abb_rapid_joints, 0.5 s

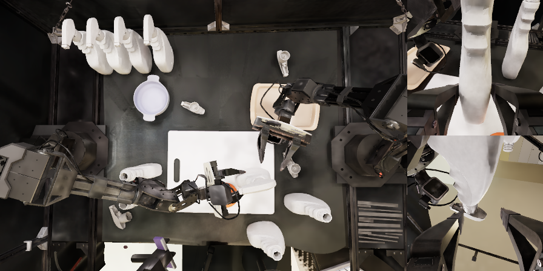R joints -36 21 40 85 111 30, -23 -147 208, -90 32 28, -33 -94 2, 47. L joints -20 20 21 -69 -32 51, -79 -84 124, 20 -89 -40, -97 -23 1, 38. Camera 2 -16 856, 7 7 -100, 1 -100 -7
T_ROB_R: MoveAbsJ [-35.9,21.2,40.4,85.4,111.2,30.4], vmax, fine, tool0;
T_ROB_R: g_MoveTo 47.0;
T_ROB_L: MoveAbsJ [-19.9,20.0,21.0,-68.7,-32.1,51.0], vmax, fine, tool0;
T_ROB_L: g_MoveTo 38.0;

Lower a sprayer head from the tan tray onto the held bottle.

T_ROB_R: MoveAbsJ [-37.8,20.9,38.1,83.2,111.6,31.6], vmax, fine, tool0;
T_ROB_R: g_MoveTo 48.3;
T_ROB_L: MoveAbsJ [-26.3,11.7,27.1,-88.0,-46.2,59.6], vmax, fine, tool0;
T_ROB_L: g_MoveTo 0.0;
